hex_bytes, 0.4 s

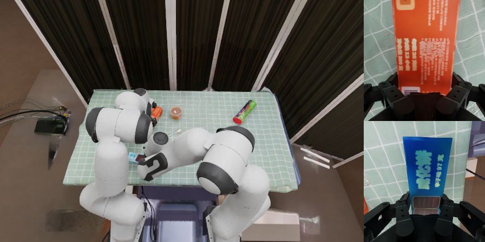R -172 1092 400, -30 95 4, -17 -1 -99, 46. L -206 1149 677, 0 100 0, 92 0 -39, 85. Camera 1181, 2 85 52, 100 -2 0

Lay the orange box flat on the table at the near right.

81E8619338047FE80FEC980280380F7FF7F97FE000
